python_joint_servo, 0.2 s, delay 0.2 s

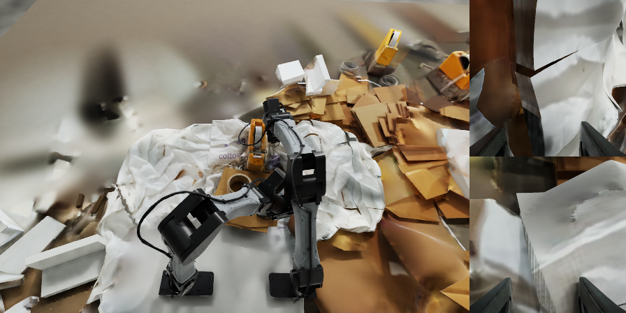R joints 10 135 117 -48 28 1, 554 -177 103, 43 -41 -81, -6 -90 42, 47. L joints -48 101 57 -9 28 -58, 221 -177 98, 0 -71 -70, 0 -70 71, 50. Camera -93 41 916, 55 -1 -83, 2 -100 2
right.servo_j([0.167, 2.360, 2.038, -0.835, 0.487, 0.020])
right.gripper.move(0.047)
left.servo_j([-0.839, 1.758, 0.990, -0.154, 0.492, -1.012])
left.gripper.move(0.050)

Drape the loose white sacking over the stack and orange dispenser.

right.servo_j([0.150, 2.275, 1.841, -0.620, 0.473, -0.039])
right.gripper.move(0.041)
left.servo_j([-0.850, 1.800, 0.964, -0.066, 0.504, -1.044])
left.gripper.move(0.046)
